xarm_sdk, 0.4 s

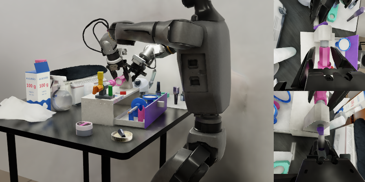R 359 -138 97, 31 65 -70, 86 13 50, 16. L 330 -59 125, -5 -48 -88, -98 -15 13, 39. Camera -322 1008 340, 47 -86 -21, -88 -48 1
right.set_servo_cartesian([359.2, -137.5, 97.5, 144.7, -30.9, 118.7])
right.set_gripper_position(168)
left.set_servo_cartesian([330.1, -58.9, 124.9, 171.4, -27.3, -77.3])
left.set_gripper_position(408)

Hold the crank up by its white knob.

right.set_servo_cartesian([359.1, -137.5, 97.3, 144.9, -31.0, 118.6])
right.set_gripper_position(138)
left.set_servo_cartesian([326.9, -31.2, 167.0, 172.4, -26.5, -87.9])
left.set_gripper_position(329)
